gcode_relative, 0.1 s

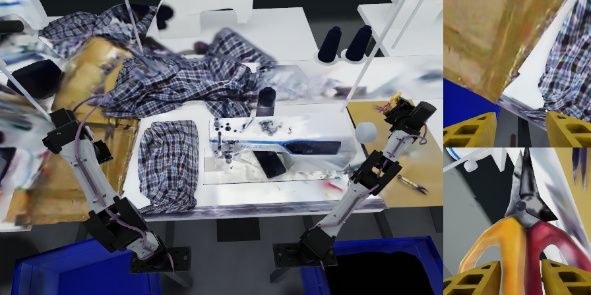R 564 -713 136, 95 -16 -26, -17 43 -89, 31. L 258 421 260, 28 17 -95, 51 -86 0, 40. Camera -174 21 976, 55 0 -84, -3 -100 -2

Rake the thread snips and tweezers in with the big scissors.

T1 G91 G1 X0.4 Y-0.4 Z-6.5 A0.2 B-0.4 C0.0 S0.0
T2 G91 G1 X0.0 Y0.0 Z0.0 A0.0 B0.0 C0.0 S39.1
